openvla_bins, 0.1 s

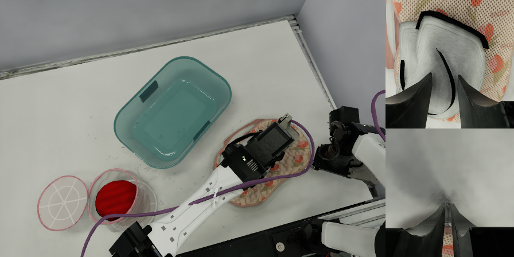R 383 116 776, 27 44 85, -40 86 -32, 9. L 173 89 722, 40 -4 92, 64 73 -25, 35. Camera 792, 0 -33 -94

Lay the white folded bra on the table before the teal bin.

128 128 129 128 128 128 0 111 137 126 128 128 128 0
